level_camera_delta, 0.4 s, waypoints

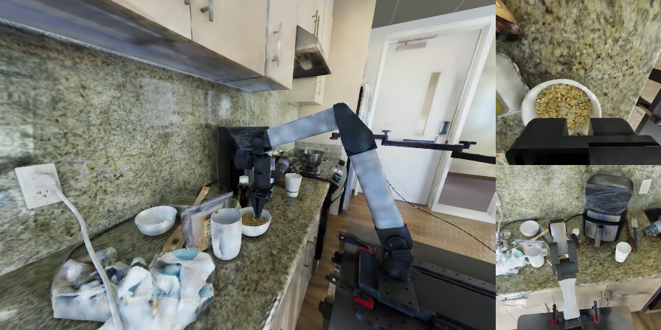R 39 309 510, 2 100 -1, 93 -2 -36, 3. Camera 392, 1 26 97, 100 -2 0

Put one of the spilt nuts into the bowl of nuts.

R494523527501504502497
